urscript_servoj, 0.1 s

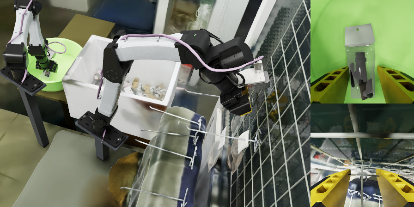R joints -76 100 122 -62 -11 -9, 138 -655 710, 37 -68 -64, -88 -47 0, 54. L joints 37 165 62 35 2 11, 296 440 50, 31 19 -93, 43 -90 -4, 57. Camera -490 -666 1300, 59 28 -76, 54 -83 12
servoj([-1.3260, 1.7509, 2.1232, -1.0861, -0.1960, -0.1625]) # right
rq_move(108) # right
servoj([0.6471, 2.8872, 1.0874, 0.6069, 0.0327, 0.1963]) # left
rq_move(102) # left

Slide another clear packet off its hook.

servoj([-1.3512, 1.6384, 1.9964, -1.0904, -0.2153, -0.1823]) # right
rq_move(123) # right
servoj([0.6452, 2.7792, 1.0130, 0.5698, 0.0310, 0.1949]) # left
rq_move(100) # left
